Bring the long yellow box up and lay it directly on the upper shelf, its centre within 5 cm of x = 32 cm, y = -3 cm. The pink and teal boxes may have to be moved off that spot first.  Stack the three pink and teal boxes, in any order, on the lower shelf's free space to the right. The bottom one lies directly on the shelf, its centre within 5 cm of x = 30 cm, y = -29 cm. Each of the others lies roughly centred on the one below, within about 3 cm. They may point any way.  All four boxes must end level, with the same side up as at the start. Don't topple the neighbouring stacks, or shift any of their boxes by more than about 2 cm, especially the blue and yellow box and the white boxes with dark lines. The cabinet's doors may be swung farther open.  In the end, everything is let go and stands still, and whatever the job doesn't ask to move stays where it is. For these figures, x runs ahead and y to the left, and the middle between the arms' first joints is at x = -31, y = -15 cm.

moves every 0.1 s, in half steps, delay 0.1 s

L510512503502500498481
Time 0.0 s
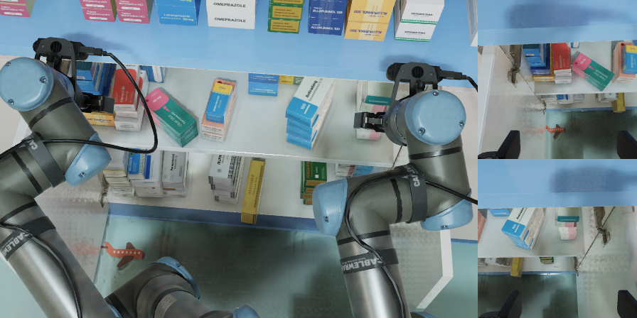C561 R564761412504587550600500491087 L421764423503588547599502490088

L520524504502500494481
L543550511505502494482
L557564513508502497500
L578588518512502499500
L586598519512502499500
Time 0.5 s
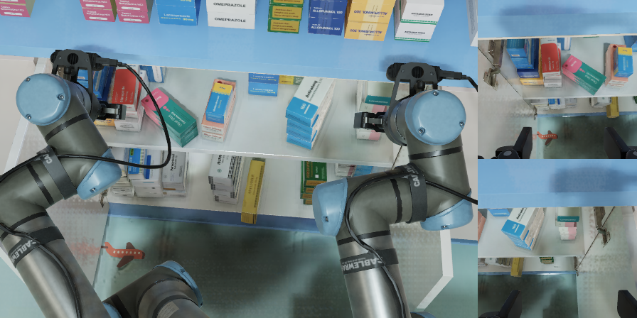C561 R564761412504587550600500491087 L429773425506586551599500489069

L594608520514502499500
L594608520514502499500
L594610520514502499500
L592610521512502497500
L594610520512502497500
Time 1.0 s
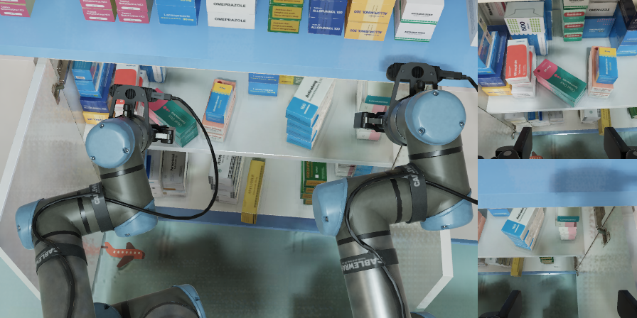C561 R564761412504587550600500491087 L450798430507580560599500488069

L594608520512502497500
L594610520514502499500
L594610520514502499500
L590614519512502499500
L588616517510502497500
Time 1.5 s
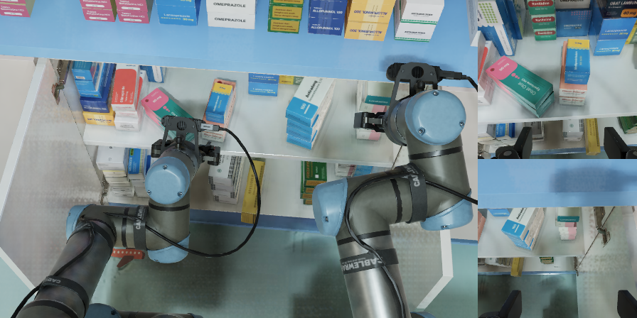C561 R564761412504587550600500491087 L472823435509573568599500486069

L577622514508502497500
L571628512508502499500
L559634509506502500500
L553636508506502500500
L538640503
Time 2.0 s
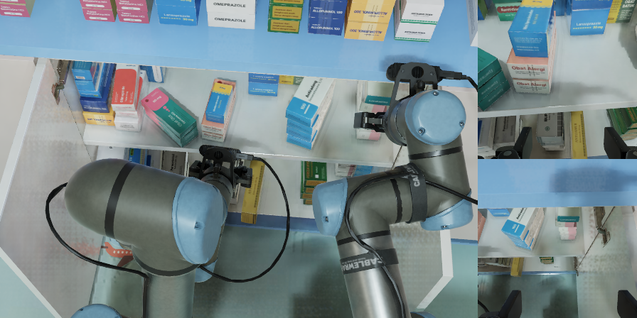C561 R564761412504587550600500491087 L489852438511568573599500485069

L530642500
L524644498
L524644498
L522644498
L522646498
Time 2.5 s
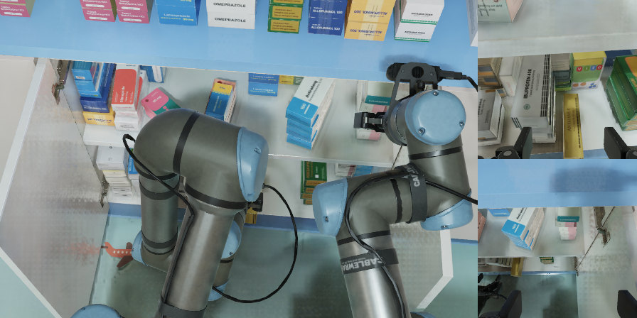C561 R564761412504587550600500491087 L495884439512567573599500484069

L522644498
L522644498
L518638501
L514634505
L509620511
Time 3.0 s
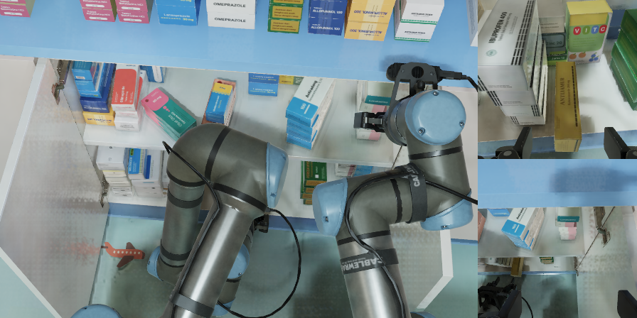C561 R564761412504587550600500491087 L500917439512567573599500484069

L507608515
L503578516
L501558512
L500528506
L500512502
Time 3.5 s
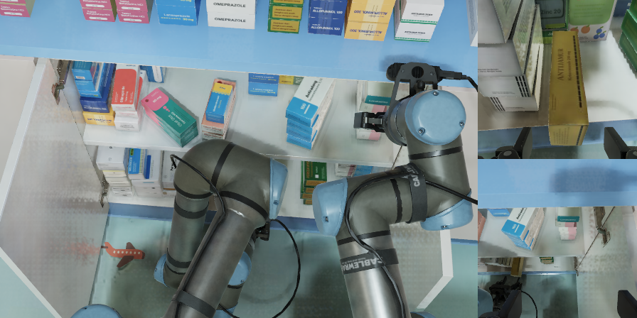C561 R564761412504587550600500491087 L501937442512567573599500484069

hold
hold
L503506508
L505512518500502500500
L506522530
L507526532500504500500
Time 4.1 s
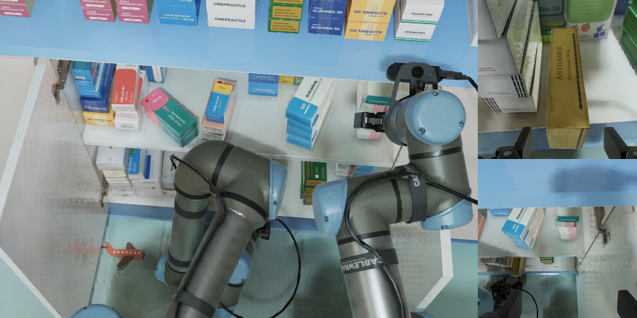C561 R564761412504587550600500491087 L502939444512567573599500484069

L507526532
L504524530
L504522526
L504520524
L503512514
